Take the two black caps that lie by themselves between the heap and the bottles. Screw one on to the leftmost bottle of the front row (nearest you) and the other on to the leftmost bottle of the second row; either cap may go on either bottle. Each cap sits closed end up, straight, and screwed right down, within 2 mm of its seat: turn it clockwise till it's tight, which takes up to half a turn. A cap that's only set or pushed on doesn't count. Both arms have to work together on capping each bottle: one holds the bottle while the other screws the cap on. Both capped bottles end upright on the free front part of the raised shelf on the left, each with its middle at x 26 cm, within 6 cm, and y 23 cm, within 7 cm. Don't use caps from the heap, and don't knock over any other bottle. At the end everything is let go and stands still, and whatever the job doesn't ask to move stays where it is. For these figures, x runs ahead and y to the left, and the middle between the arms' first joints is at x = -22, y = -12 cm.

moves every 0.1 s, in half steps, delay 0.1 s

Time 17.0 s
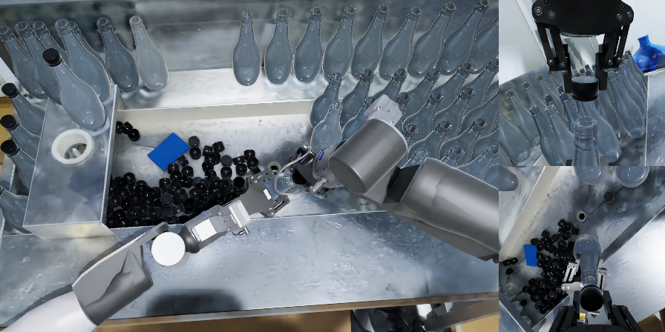C564 R525676331480593532565537434028e602612263 L522700340582510556549537421037e402698256

L500496500
L500496502
L500496502
L500496502
L500496502
L500496502
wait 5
R493520505500498500507
R487540513
R491546509e477484506
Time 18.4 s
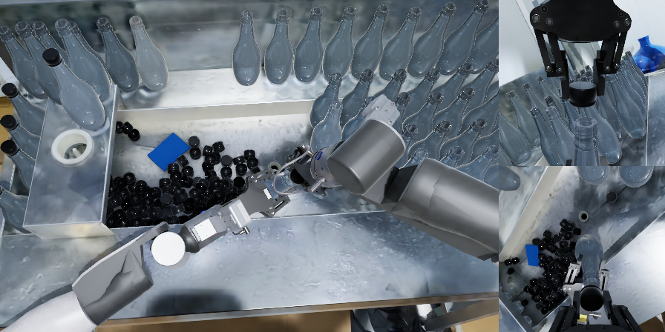C564 R523677332479592533565538435028e601611263 L522699340582509556549537421037e402698256

R495538508e474476498
R501524508
R499520506
R500512504498514504500
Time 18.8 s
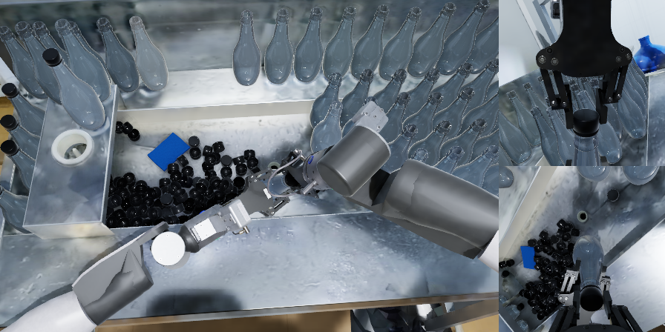C564 R522684334480592532566537435029e598609264 L522699340582509556549537421037e402698256

R500508500493526507500e490492499
R500506500491540511500e494496501
R502504500489550515500
R502504500488552517500
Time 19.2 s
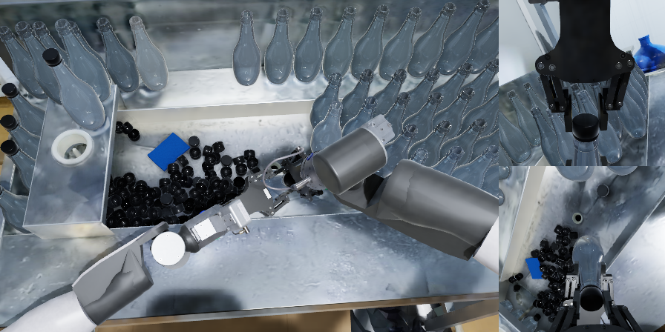C564 R522685334480593532545538419029e597609265 L522699340582509556549537421037e402698256

R502504500488552519500
R502502500490552519500
R502502500488552517500
R500502500488552517500
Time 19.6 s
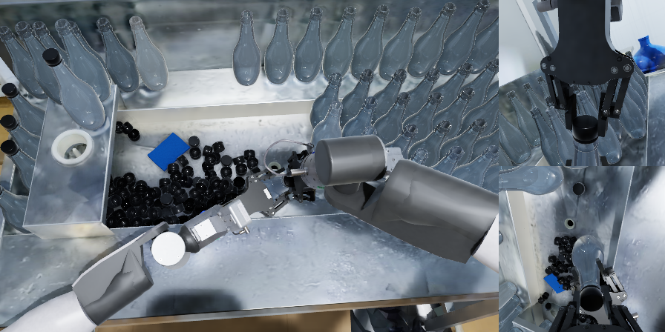C564 R522686334480593532506534406029e598611267 L522699340582509556549537421037e402698256

R500504500488554519500e512530519
R500504500488552519500
R500502500488552519500
R500504500488552519500
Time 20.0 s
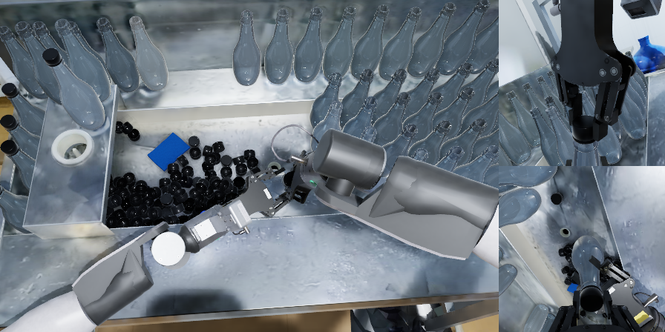C564 R522686333481593532464524410029e599615270 L522699340582509556549537421037e402698256

R502502500488554519500e480458476
R502502500486558519500e467438465
R506498501488560517500e467444467
R508498503489558515500
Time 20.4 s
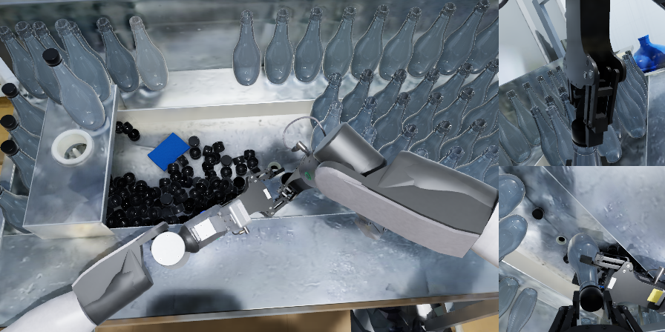C564 R520686333479593531430508429029e597611267 L522700340582510556549537421037e402698256

R508500503489552515500
R506500503491552515500e499494494
R506500501491554515507e512510505
R502502500488552517500
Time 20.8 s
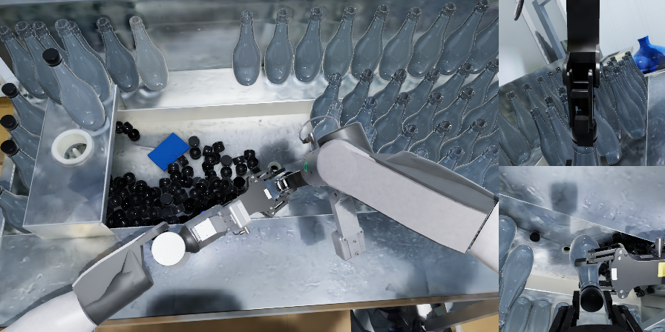C564 R521686333480593532407493464029e593605263 L522699340582509556549537421036e402698256

R500502500488550517500
R502500500488552517500e521524512
R502500500488552517500e532538521
R498504500488552521500
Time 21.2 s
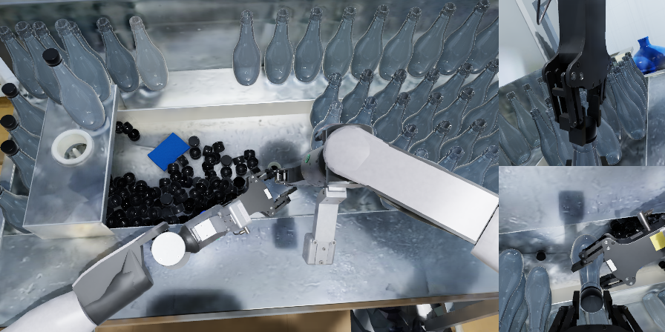C564 R521686333481593532402479503029e595607264 L522699340582509556549537421036e402698256

R498504500488552519500
R498502498488552519500e515522511
R500500498488552517500e517526512
R498502498488552519500
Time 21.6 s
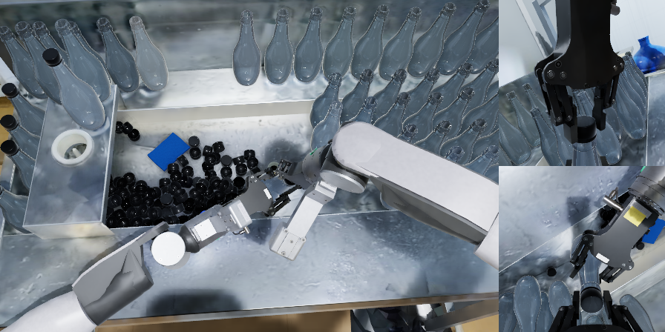C564 R520686333481593532416468543029e598611266 L522699340582509556549537421036e402698256

R500502500488552519500
R500502500488552519500
R502502500488552517500
R502502500488550517500
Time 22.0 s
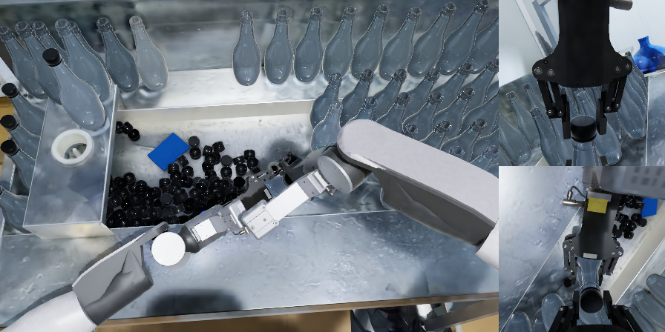C564 R520685334480593532444462574029e599613267 L522699340582509556549537421036e402698256

R500502500488550517500e513524513
R500504500488552519500e514530517
R498504498488552521500
R500504498488546517500
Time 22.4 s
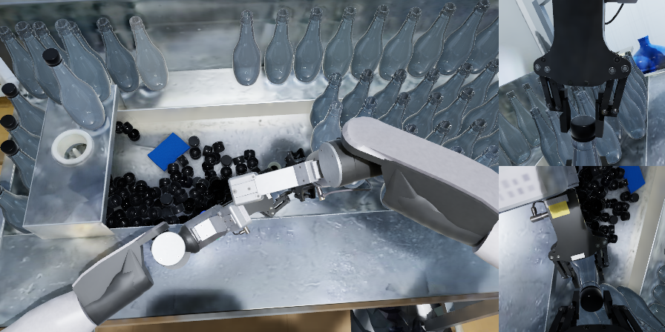C564 R520685334480592533483464592029e601616269 L522699340582509556549537421036e402698256

R498504496491540515500
R498504496493522507500
R498504496
R500504496
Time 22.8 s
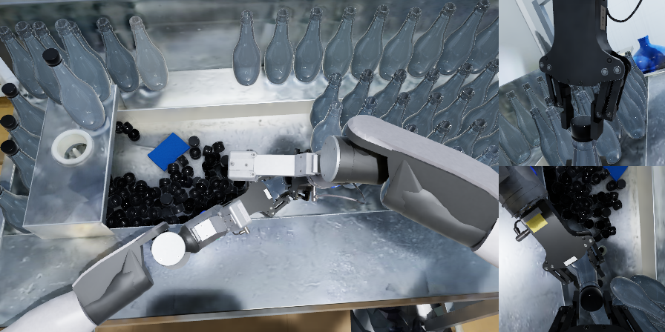C564 R520685335480592533507468594029e602619271 L522699340582509556549537421036e402698256

R500504496
R500504496
R498504496
R498504496
R500504496
R500504496
R498504496
R498504496
R500504496
R500504496
R500504496498500500516
R500504496498500500516
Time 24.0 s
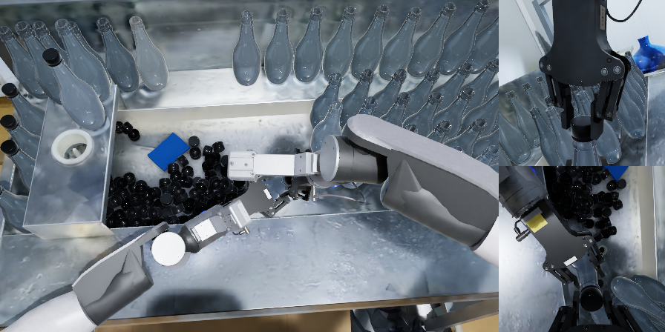C564 R520685335480592533507468594029e602619271 L522699340582509556549537421036e402698256

R500504500500500500510
L502502496
L502502496
L502502496
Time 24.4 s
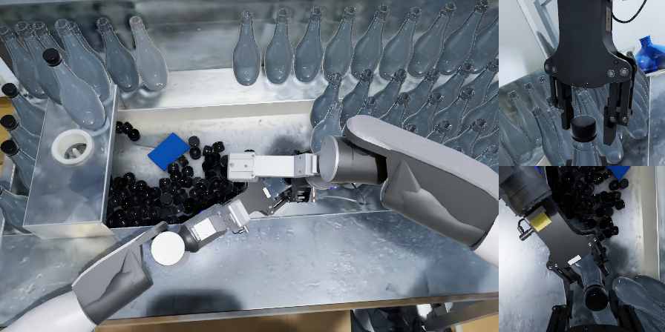C564 R520686334480593532507469595044e602619270 L522699340582509556550537422036e401698256

L502502496
R505480494
R507460487
R514452495502492496500 L482486498496498498490
R522458506503484492500 L464472499494496495490
R533484533505464484500 L427446503491492493490
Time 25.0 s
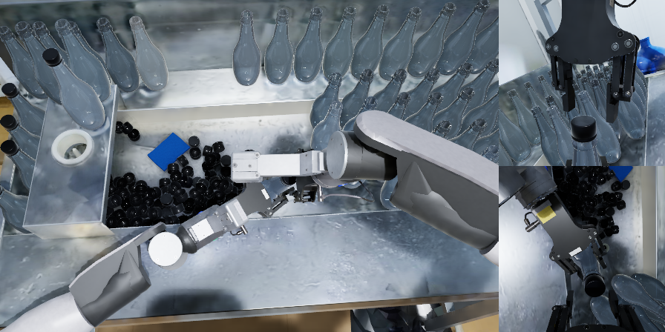C564 R522680332480593530501469595044e602616268 L520698339582509556550535421036e399696254

R541510556506446476500 L403432503487490491490
R555534573501434470500 L379422505489484489490
R560544584499422468500 L371424502487480489490
R557576580492438473500 L363434503489472491490
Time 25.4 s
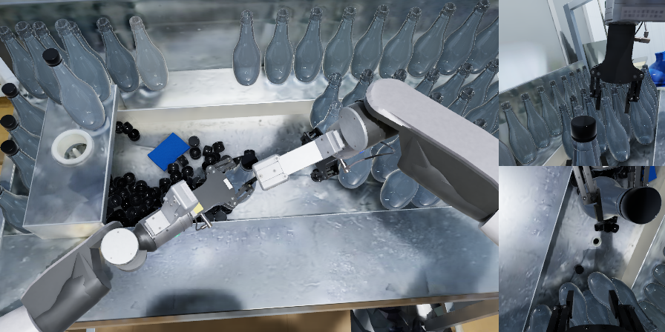C564 R531682344485595526454470584044e598615270 L500684340578509562559522422036e389687244

R546604571486456477500 L359440503493468491490
R531630551480478482500 L359444501495466491490e459418406
R521640538477498486500 L357446501495464491490e469400405
R517636530479504488500 L357448499495464491490
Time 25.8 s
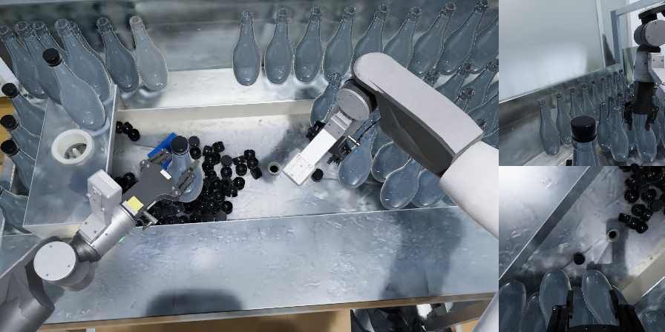C564 R539703357493599513430486570044e589623283 L472671340563507578577511437036e379671227

R514628527481502490500 L357450499495466491490
R510596521486502495500 L355456503495464493490
R507570513490502495500e471554529 L351464504496462496490
R503532508494502497500 L347480506498460498490
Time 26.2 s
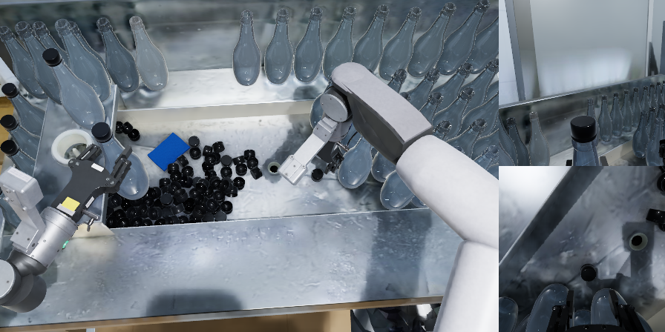C564 R542724362499600502430498572044e580635293 L443662340542506591591501458036e379646210

R496512502 L342494509500458500490
L348506512500460500490
L358510511500462500490
L393508508500472502490
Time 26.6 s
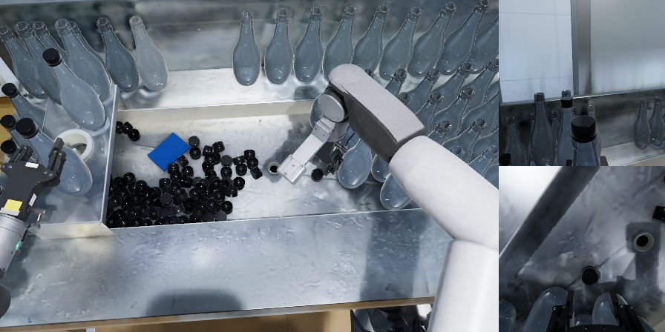C564 R542727362500600500431500572044e578639294 L414661342515506599599499485036e383635202

L423504507500480502490e497514494
L459500504502490500490e496516496
L484494502
L496494502
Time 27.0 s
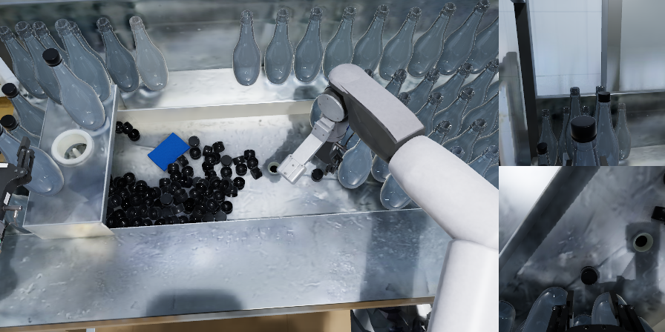C564 R542727362500600500431500572044e578639294 L401663342504507600600499496036e383636201

L494496501
L494496501
L494496501
L494496501
L494496501
L496496500
hold
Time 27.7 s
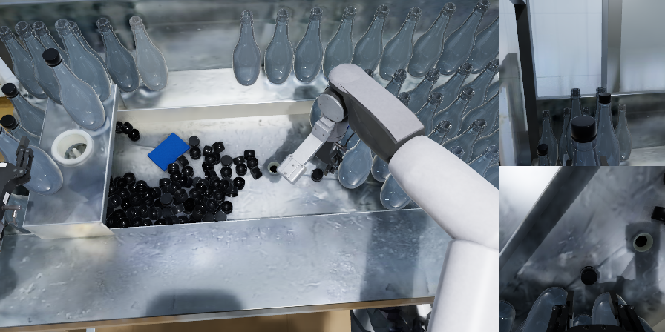C564 R542727362500600500431500572044e578639295 L401662343504506600600499496036e383636201

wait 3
R504518502 L498506500
R509536507 L498514500
R513560507 L498518502
R514574505 L500518502
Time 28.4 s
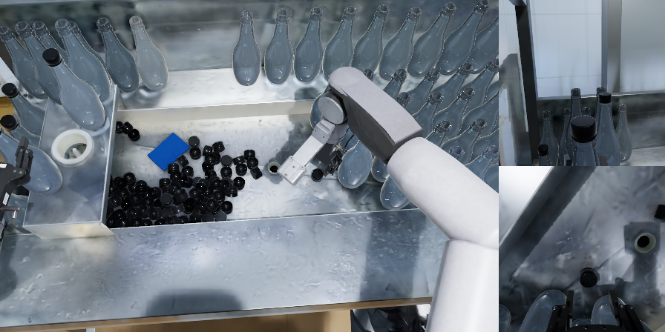C564 R543732363499600500431499572044e578641295 L401663342504505600600500496036e382636202

R510562501 L498516500
R506544499 L498516500
R502530500 L498514500e496516500
R502526498 L498514502e496518500
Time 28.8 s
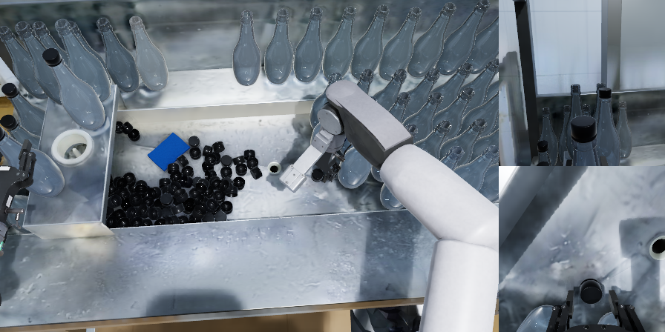C564 R544742364499600500431500572044e576647297 L401666342504506600600500496036e382637202

R502514500 L498506502
R504506500e506510499 L498506500
Re508508499 L500506500
L500506500
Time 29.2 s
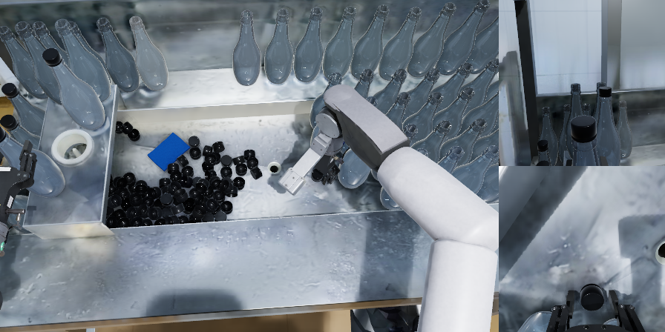C564 R544745364500600500430500572044e576649297 L401666343504505600600500496036e382639202

L500506500
L500506500
L500506500
L500506500
L500506500
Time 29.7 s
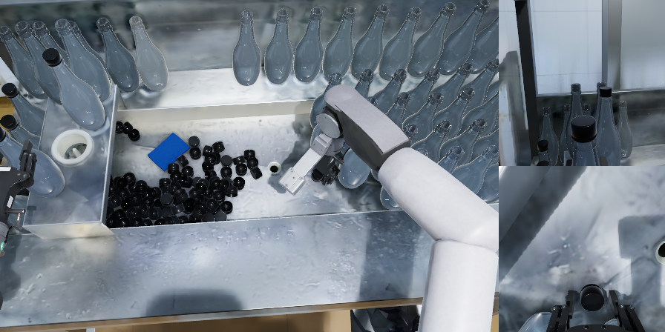C564 R544745364500600500431500572044e577649297 L401666343504505600600500496036e381639202

L500504500
L500504500
L500504500
L500504500
R500500500500500500460 L500504500498500500521
R500500500500500500460 L500504498498500500521
R500500500500500500471 L500504498498500500518
R500500500500500500473 L500502500
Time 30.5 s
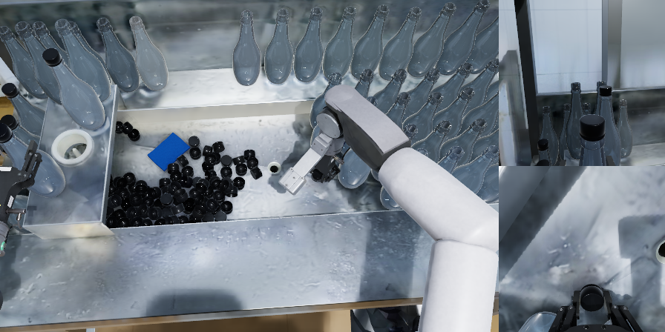C564 R544745364500600500431500572029e577649297 L401667343504506600600500496054e381639202

R500500500500500500473 L500500500
R500500500500500500473
hold
L500498478500504500500
